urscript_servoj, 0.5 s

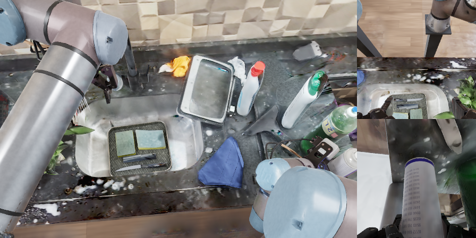R joints 67 -79 157 -208 -136 41, 306 -504 136, 12 -85 -52, 99 14 0, 58. L joints 64 -78 71 -63 -99 -23, 473 176 354, -38 0 -92, 0 100 0, 87. Camera 96 -10 1003, 43 -4 -90, -9 -100 0
servoj([1.1614, -1.3762, 2.7335, -3.6320, -2.3759, 0.7204]) # right
rq_move(86) # right
servoj([1.1162, -1.3549, 1.2440, -1.0942, -1.7351, -0.4060]) # left
rq_move(1) # left

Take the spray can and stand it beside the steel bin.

servoj([1.1584, -1.3493, 2.7382, -3.6638, -2.3741, 0.7164]) # right
rq_move(203) # right
servoj([1.1162, -1.3540, 1.2435, -1.0937, -1.7351, -0.4060]) # left
rq_move(0) # left
